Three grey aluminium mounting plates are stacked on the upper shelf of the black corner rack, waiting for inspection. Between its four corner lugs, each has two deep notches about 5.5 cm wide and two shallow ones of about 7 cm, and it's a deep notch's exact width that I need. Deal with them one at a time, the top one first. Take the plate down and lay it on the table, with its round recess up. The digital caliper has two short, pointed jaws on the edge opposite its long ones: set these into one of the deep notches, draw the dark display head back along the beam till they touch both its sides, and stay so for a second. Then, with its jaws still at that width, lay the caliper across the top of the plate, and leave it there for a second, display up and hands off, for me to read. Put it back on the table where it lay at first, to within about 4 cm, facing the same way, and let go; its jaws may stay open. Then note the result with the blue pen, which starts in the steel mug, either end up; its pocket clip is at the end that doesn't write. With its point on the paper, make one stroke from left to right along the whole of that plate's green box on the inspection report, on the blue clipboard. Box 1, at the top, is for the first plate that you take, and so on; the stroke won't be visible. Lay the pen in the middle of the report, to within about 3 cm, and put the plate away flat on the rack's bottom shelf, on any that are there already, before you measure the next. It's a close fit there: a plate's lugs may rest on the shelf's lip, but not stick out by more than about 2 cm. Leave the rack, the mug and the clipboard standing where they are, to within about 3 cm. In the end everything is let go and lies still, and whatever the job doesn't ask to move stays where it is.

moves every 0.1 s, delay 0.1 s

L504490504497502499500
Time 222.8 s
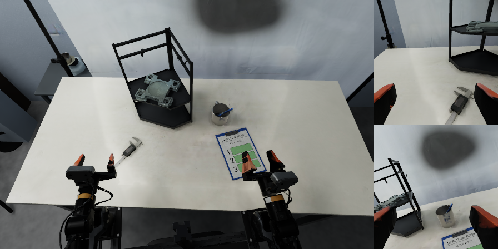C559 R554668326482493598591536519100 L412686329495520598600506504100

L508481507493505498500
L515467518488508497500
L522458528484511496500
L522463532485510497500
L521472531487509497500
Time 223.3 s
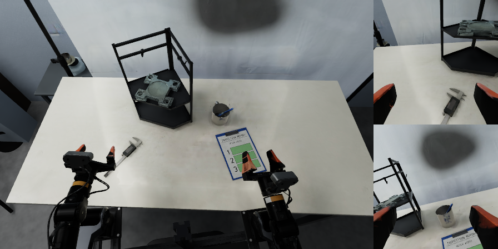C559 R554668326482493598591536519100 L415677333502531595600505496100

L520482531487507498500
L520486532487506498500
L527488542485506499500
L534489552484508500500
L541496557484508501500
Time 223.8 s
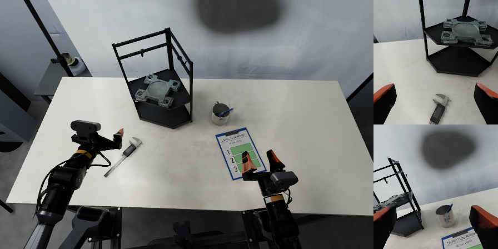C559 R554668326482493598591536519100 L426666349515550585598502482100

L544503557484507502500
L547513556485506502500
L547519556486505504500
L545518558488505505500
L542516560489504506500
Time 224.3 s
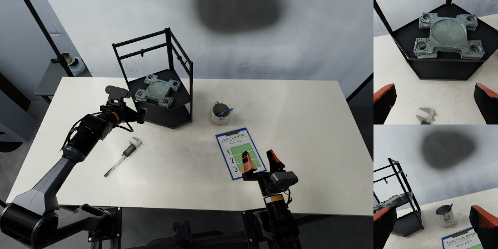C559 R554668326482493598591536519100 L445669373520568571596502472100

L536513563492503507500
L530511564493503508500
L524508560495503509500
L521507555495503509500
L516506541496503507500
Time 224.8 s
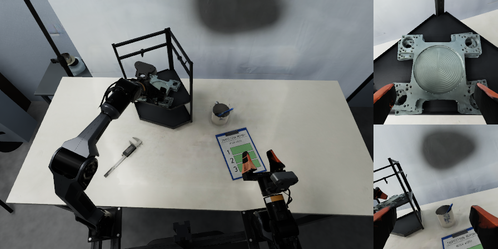C559 R554668326482493598591536519100 L458674397516576563594507468100

L513506529497502505500
L508505514498501503500
L505503505
L504502500
L503501500
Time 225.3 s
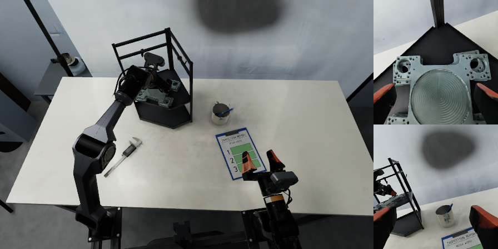C559 R554668326482493598591536519100 L463676410512579561593512466100

L504501500
L504501499
L503501499
hold
hold
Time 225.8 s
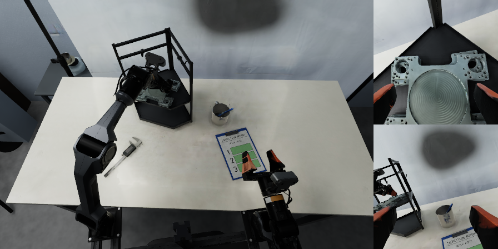C559 R554668326482493598591536519100 L464676409512579560593512465100

hold
hold
L501508497499501500500
L503514494
L503515493
L504511496
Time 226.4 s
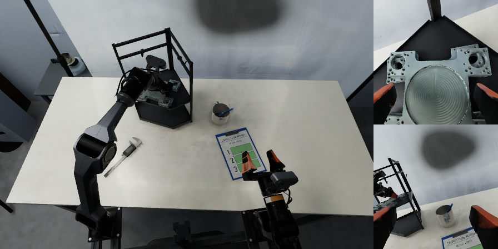C559 R554668326482493598591536519100 L464680408511581558593513464100

L503505499503500498500
L501501501503500497500
L498499502503500497500
L496497503502500498500
L494496503501499496500
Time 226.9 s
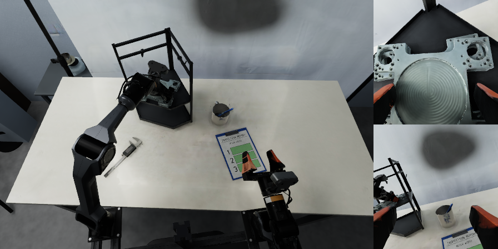C559 R554668326482493598591536519100 L464684407512581558592513463100

L491497504500499494500
L492497503499499492500
L495498502499499490500
L498499501499499490500
L499498501499499491500
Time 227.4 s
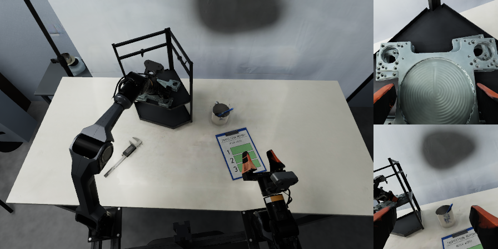C559 R554668326482493598591536519100 L462685408516581556593507463100

L499496501500500494500
L499495501501500496500
L499495502501500497500
L498495502
L498495502
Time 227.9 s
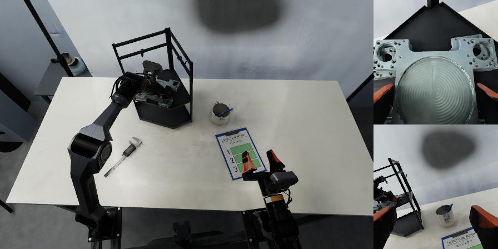C559 R554668326482493598591536519100 L463685408521581554593501463100

L498495502
L499496501
L500497500
hold
hold
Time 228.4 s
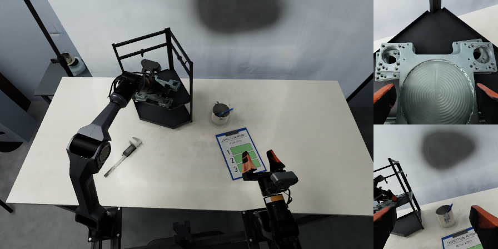C559 R554668326482493598591536519100 L462684408523580556593499463100

hold
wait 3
L500500500500500500482
L500500500500500500482
L500501500500500501489
L500500500500500501489
